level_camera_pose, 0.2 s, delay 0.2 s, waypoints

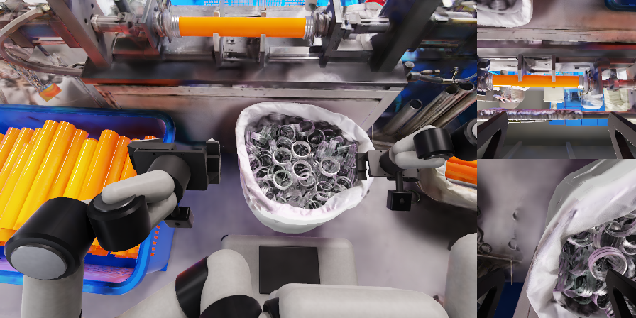R 340 636 226, 3 100 3, -100 3 6, 89. L -106 393 200, 3 61 80, -100 0 3, 89. Camera 1131, -3 92 40, 100 3 0
R585659307503600503400503506089 L473598300503561580400500503089

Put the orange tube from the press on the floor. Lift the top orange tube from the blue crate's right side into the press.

R584655312496600507402494517089 L466600304499558582401510492089
